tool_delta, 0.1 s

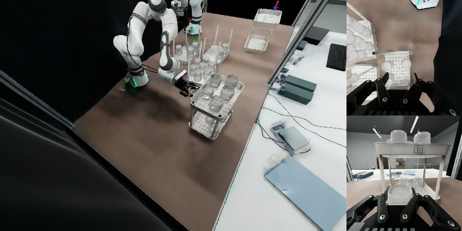R 110 729 691, 75 11 -65, -66 0 -75, 68. L 27 578 1349, -9 100 -3, -83 -6 55, 79. Camera 861, -6 82 57, 100 7 0

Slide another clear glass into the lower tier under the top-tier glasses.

R501500500500500500460 L497526534506493511501
